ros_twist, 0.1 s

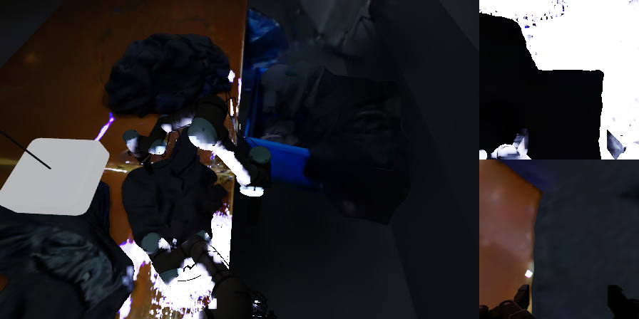R 631 -377 25, 0 0 -100, -48 88 0, 88. L 410 110 28, 1 0 -100, 14 99 0, 88. Camera 72 310 1261, 3 -53 -85, -100 -5 0

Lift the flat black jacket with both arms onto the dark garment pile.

right_twist: {linear: {x: 0.000, y: 0.000, z: 0.000}, angular: {x: 0.00, y: 0.00, z: 0.00}}
right_gripper: {position: 0.088}
left_twist: {linear: {x: 0.000, y: 0.000, z: 0.000}, angular: {x: 0.00, y: 0.00, z: 0.00}}
left_gripper: {position: 0.088}
